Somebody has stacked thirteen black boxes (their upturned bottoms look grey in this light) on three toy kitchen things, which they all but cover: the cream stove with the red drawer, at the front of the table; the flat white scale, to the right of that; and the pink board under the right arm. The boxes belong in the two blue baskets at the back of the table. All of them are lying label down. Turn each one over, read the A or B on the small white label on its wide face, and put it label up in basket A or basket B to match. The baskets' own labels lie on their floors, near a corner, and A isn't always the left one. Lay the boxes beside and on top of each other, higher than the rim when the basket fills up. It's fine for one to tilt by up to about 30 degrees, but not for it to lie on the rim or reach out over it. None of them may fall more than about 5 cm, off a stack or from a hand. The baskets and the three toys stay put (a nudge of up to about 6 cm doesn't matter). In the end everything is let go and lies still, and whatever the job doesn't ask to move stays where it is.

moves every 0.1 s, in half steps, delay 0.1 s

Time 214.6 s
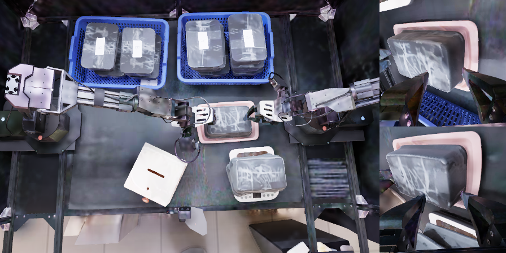C578 R555722306445584500584555500054 L520724304554584500416554501053

L500496500
L500496498
L500496500
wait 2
R498506502500496500500 L502502502498496500500
R494510508 L506508502
R493516512498496500500 L510512504500494500500
R493518512498494500500 L512520507502494502500
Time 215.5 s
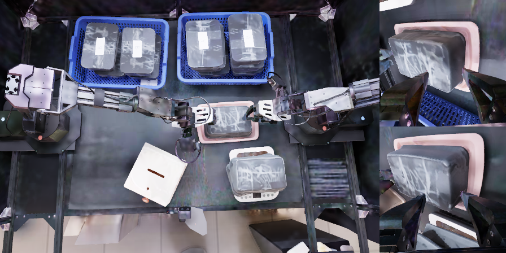C578 R554723306445583499583555502054 L520724305555584500416555499053

R492514508 L514522503500494502500
R492512506 L514520501
R492508500 L516512501
R488504499 L516510501
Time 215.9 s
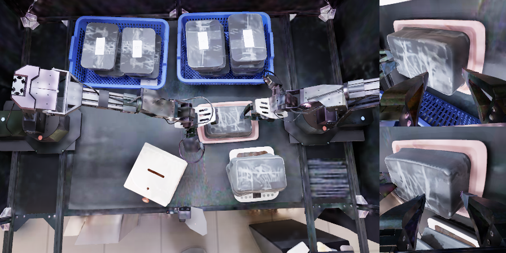C578 R553725308445584498583555504054 L522725305555584502416555496053

R482492501500498504500 L518500501500500498500
R474480501500498508500 L518492501500500496500
R472472503500500510500 L520486503500500494500
R470470503499502512500 L524482503500500492500
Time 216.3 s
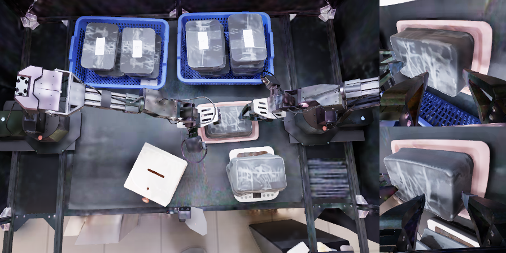C578 R552726308446584497584554504055 L524725305555583502417555496053

R466468500501502514500 L526478503502500490500
R462464500501502514500 L526478505500500490500
R464464498501500514500 L528476505500500490500
R462464498499498516500 L526478507500500490500
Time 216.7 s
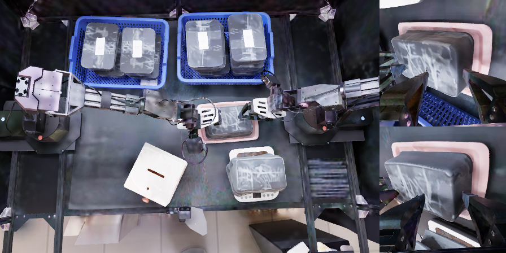C578 R551725309446584498584554504056 L524724304555583501417555496054

R462464498499500516500 L526476507502500490500
R464464500499502516500 L526478507502500490500
R464464498499500516500 L526480509502500490500
R464466498499500514500 L526478509500500490500
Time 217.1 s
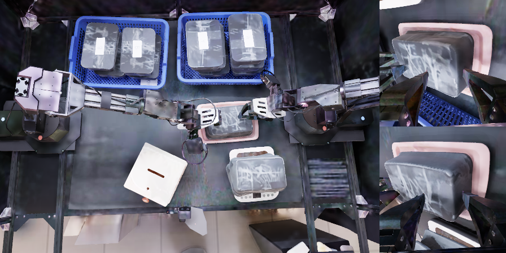C578 R551725309446584498584554504056 L524724304555583502417555497054

R464464498499502516500 L526480509500500490500
R464464498499500516500 L526480509500500490500
R466466498499500514500 L526478509500500490500
R466466498499500514500 L526478509500500490500
